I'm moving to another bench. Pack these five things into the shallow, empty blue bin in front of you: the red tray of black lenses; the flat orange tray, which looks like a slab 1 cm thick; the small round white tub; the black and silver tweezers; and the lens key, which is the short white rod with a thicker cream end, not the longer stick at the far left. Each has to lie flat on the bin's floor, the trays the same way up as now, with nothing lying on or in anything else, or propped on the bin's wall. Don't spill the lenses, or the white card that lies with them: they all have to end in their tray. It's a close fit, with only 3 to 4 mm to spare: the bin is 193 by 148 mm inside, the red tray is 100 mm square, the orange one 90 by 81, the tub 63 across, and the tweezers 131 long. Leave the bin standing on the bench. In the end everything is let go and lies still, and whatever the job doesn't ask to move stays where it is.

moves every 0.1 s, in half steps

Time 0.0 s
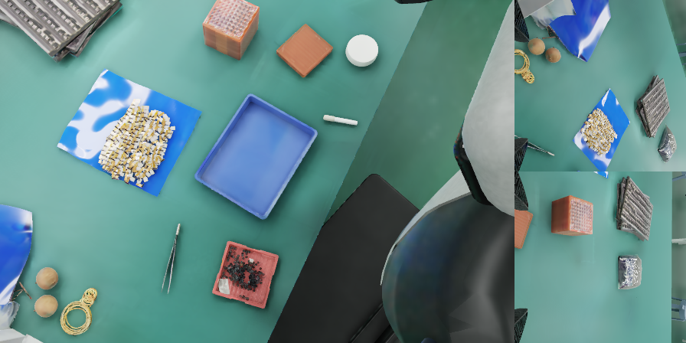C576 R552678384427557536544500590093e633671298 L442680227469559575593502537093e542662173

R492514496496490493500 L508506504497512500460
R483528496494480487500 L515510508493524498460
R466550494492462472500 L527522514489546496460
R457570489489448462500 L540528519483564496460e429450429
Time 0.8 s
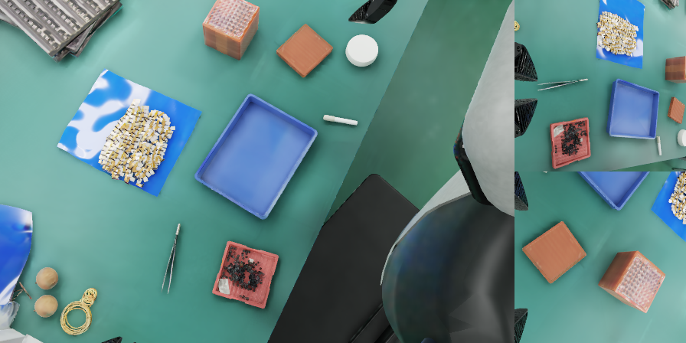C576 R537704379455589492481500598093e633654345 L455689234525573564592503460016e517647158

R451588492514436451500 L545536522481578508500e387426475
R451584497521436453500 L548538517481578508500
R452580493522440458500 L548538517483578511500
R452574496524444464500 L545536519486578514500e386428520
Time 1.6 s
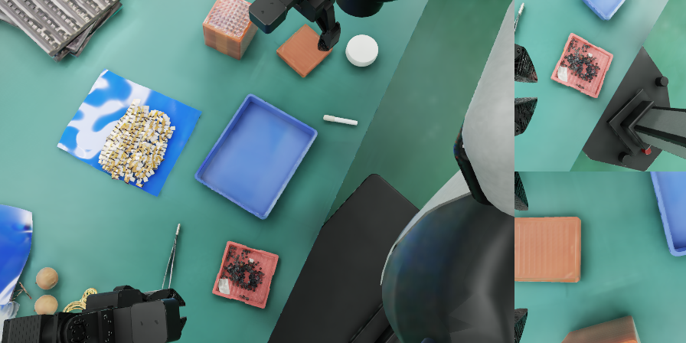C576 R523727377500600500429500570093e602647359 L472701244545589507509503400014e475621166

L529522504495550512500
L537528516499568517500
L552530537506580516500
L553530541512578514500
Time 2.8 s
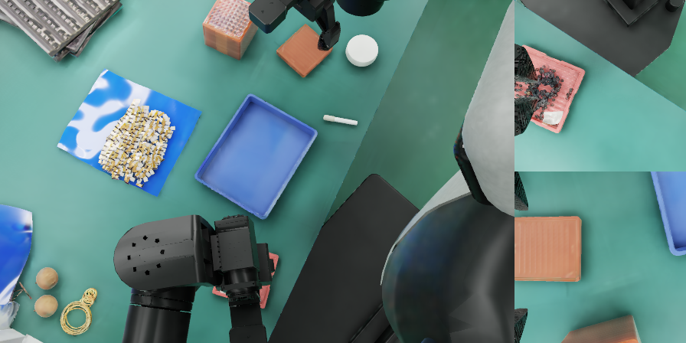C576 R523727377500600500429500570093e602646360 L495719256501600491401500488014e472648195

L546526526517568499500
L532520520512548498500
L524514513506530498500e477480525
L508504506504516499500
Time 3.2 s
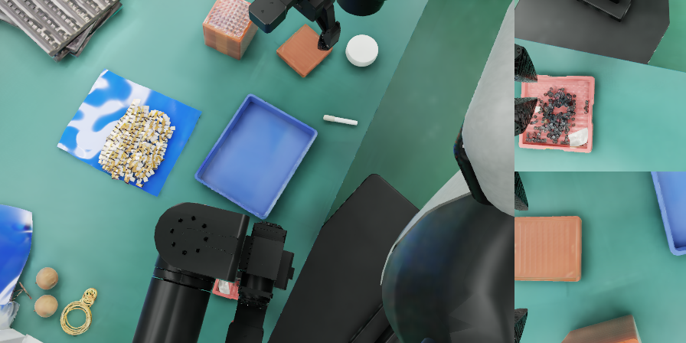C576 R523727377500600500429500570093e602646360 L503724260501600500403501525014e472650202

L498498501501506502500
hold
hold
hold
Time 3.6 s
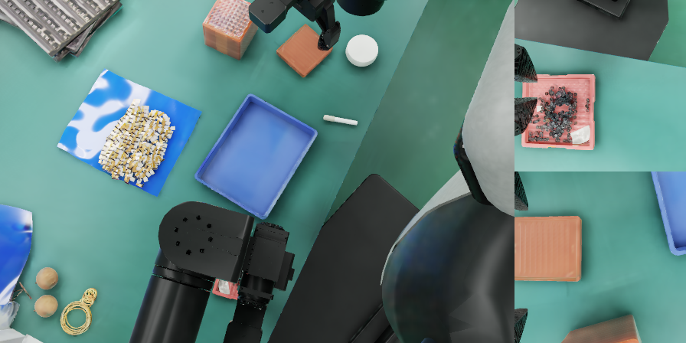C576 R523727377500600500429500570093e602646360 L503723260500600500404500527014e471649203

hold
R505518496
R509534492
R515552484
R514558483
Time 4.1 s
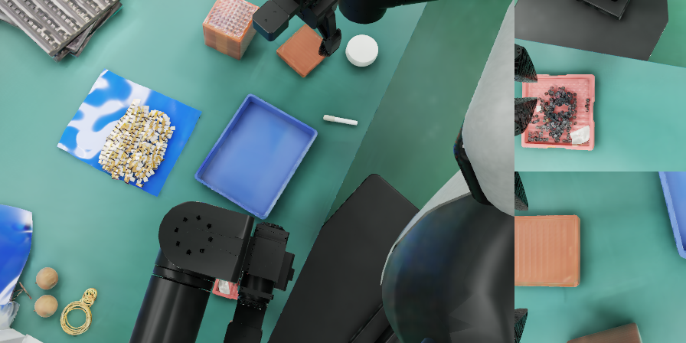C576 R524733376499600501429499571093e603648358 L503723260500600500404500527014e471649203

R511550485
R505540490
R500524494
R500516494
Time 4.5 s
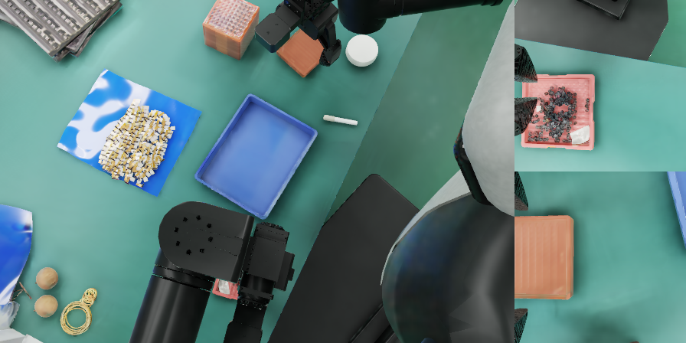C576 R525740375500600500429499571093e602650356 L503723260500600500404500527014e471649203

R500508494499500498460
R500502494499500498460
R500500494499500498460
R499500498500500500460
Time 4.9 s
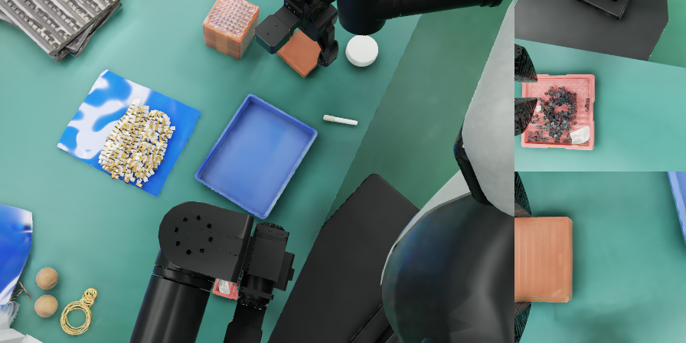C576 R526740375501600500429500571080e602650356 L503723260500600500404500527014e471649203

R499500498500500500460
R499500498500500500460
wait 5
R499486498
R499470498
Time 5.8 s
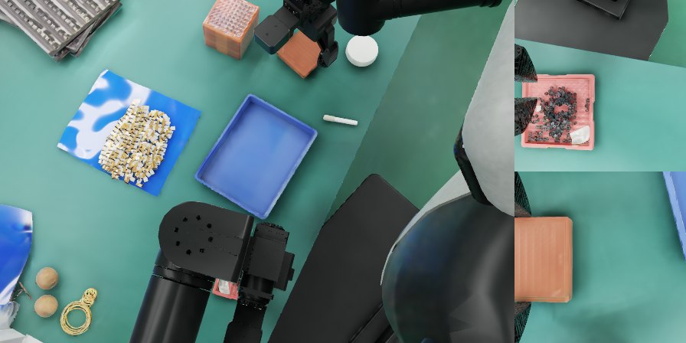C576 R525739374501600499429501571080e602650356 L503723260500600500404500527014e471649203

R492458494
R491454487501496502490
R477470457501492502490
R468488438500490500490
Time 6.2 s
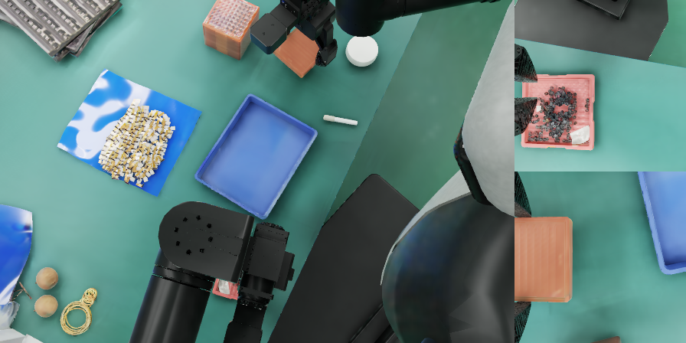C576 R523732369500600500428500569080e601649357 L503723260500600500404500527014e471649203

R454500403498484501490
R448500392500482500490
R444502382500482500490
R443500386500482500490
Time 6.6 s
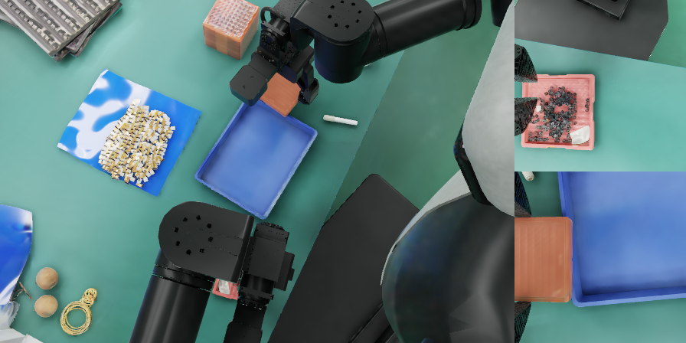C576 R514732350500600500421500562080e592652353 L503723260500600500404500527014e471649203

R450502395500484500490
R454502408500486500490
R470502436500490500490
R478500458500492500490
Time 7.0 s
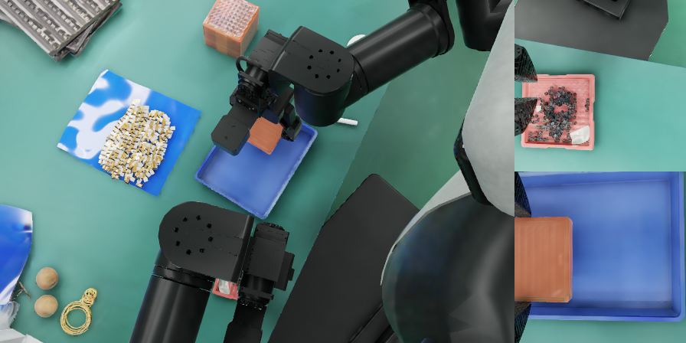C576 R504732330500600500415500553080e581655346 L503723260500600500404500527014e471649203

R493502485
R496500495
hold
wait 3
R501520502 L506516495
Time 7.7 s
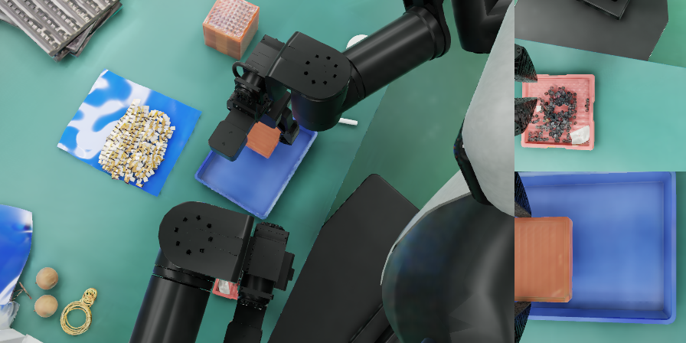C576 R503732329500600500415500552080e580655345 L503723260500600500404500527014e471649203

R501540502 L512532490
R507540502 L521548482
R508528504 L523554483
R506514508 L519544489
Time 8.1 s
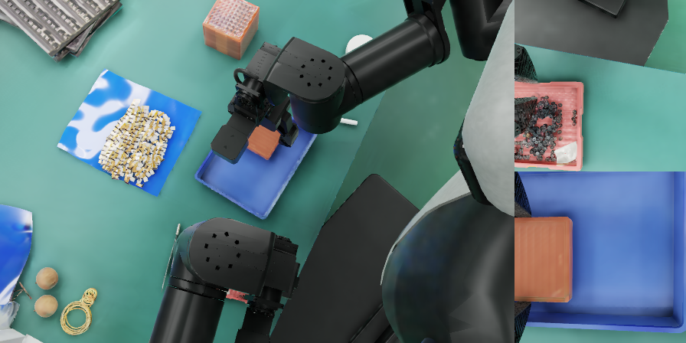C576 R504738330500600500414500552080e581657343 L506734257500600500404500526014e475653200

R506510508 L512532495
R506506508500502500514 L503518500e490490498
R505506503500502500506 L503508500e483482501
R504504502500500500505 L497502497501502502486
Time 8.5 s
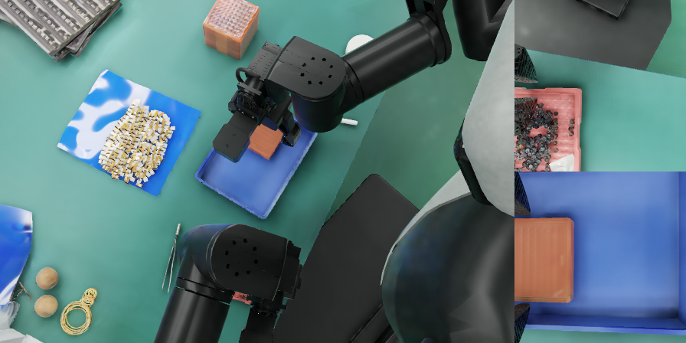C576 R504739331500600500415500552085e581657343 L507737257501600500403501526014e474652200

L497498497500502500486
R503498503504500507500 L500498494499500498492e480480504
R501494502510500515500 L499500496500500500495e475474508
R503494497511500519500 L496500495500502503495
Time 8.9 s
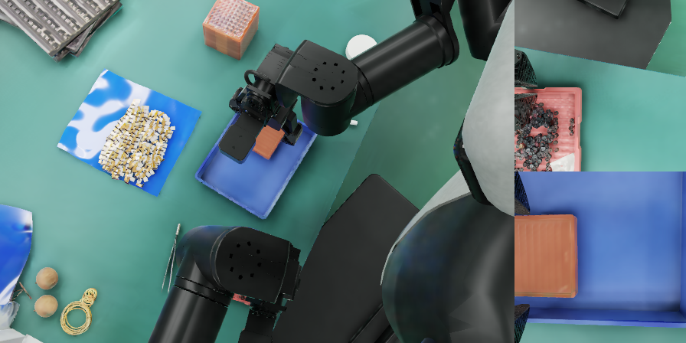C576 R503738332492600505415491552086e585658344 L506737257500600501404500527005e471649200

R503494495511498519500 L500500497500502500495
R504496499510500518500
R499496498507500515500 Le473472512
R491500505504500507500 Le470468515
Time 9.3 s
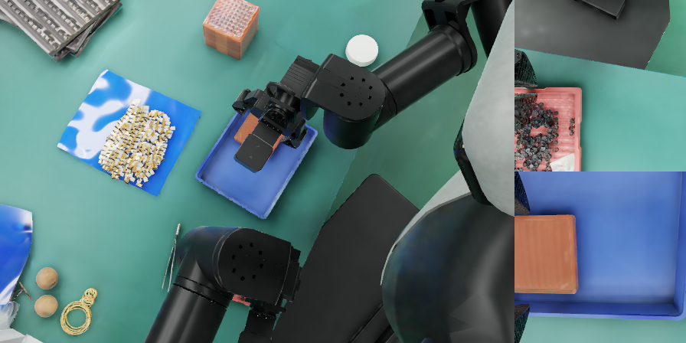C576 R503737332481597511417478551086e590660343 L507737257501600501404500527006e470647201

R485502510
R479500515
R476498515
R485498510 Le485482510
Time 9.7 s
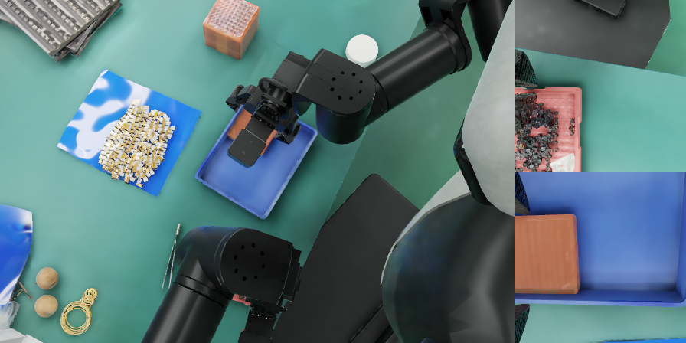C576 R500737334480597512417477551086e588660343 L507737257501600501404500527006e468646202

R495498504 Le487484509
hold
hold
hold
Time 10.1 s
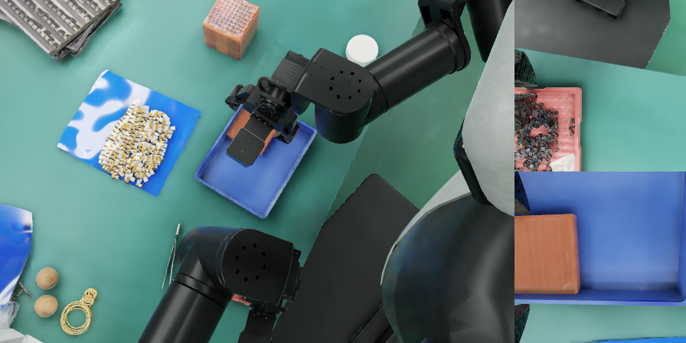C576 R499737334480597512417477551086e588660343 L507737257501600501404500527006e467644203

hold
hold
hold
hold
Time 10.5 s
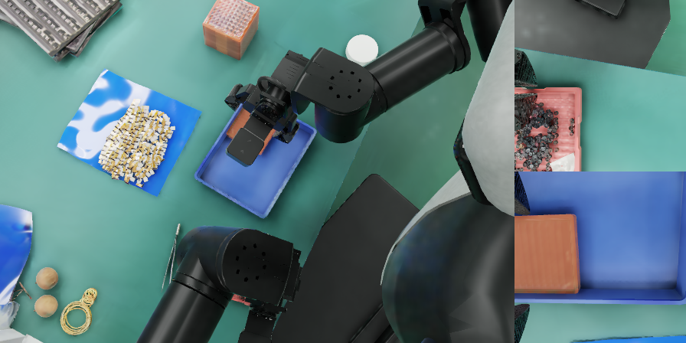C576 R499737334480597512417477551086e588660343 L507737257501600501404500527006e467644203

hold
R503492497 L500480500
R509484495 L500462500
R516470500502496499500 L495456522501502502495
R518460506500492497500 L492458543501506502495
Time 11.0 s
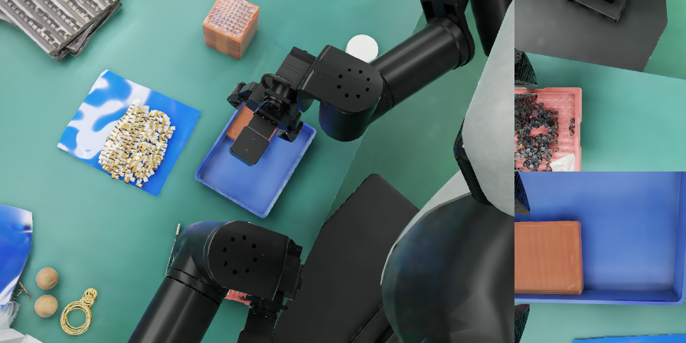C576 R501734334480597511417477550086e589659345 L507731257501600500404501527006e465642204

R536468527499480496494 L489478586501512502495e483488591
R557482543498468494494 L486496614501516502495e489488623
R591492570497458490495 L482500636501520502495
R601488579498448488500 L483500643501522502495
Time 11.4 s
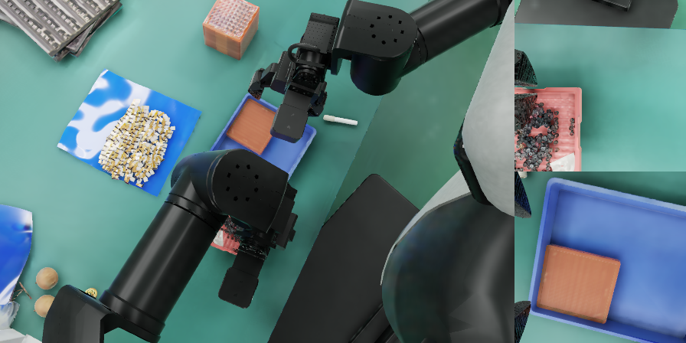C576 R511729340483598504406482529081e602651356 L505729276501600500407501538006e464640224

R613486593500446487500 L485498644501520502495
R610486590500446487500 L490496637502518499495e524464621
R610488593504446486500 L494496602502514499495e512450592
R611488594504446486500 L489496567501512504495
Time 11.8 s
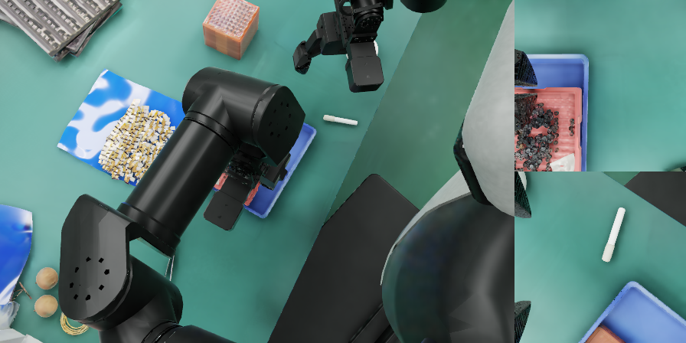C576 R536726358492600498402492482081e622632366 L502729303501600500413501550006e468635248

R607490585504450486500 L494500526500506503495
R598492585507456489500e535464504 L499500508
R568496558506468492500e523482499 Le492468512
R548498541505482493500 Le490460516
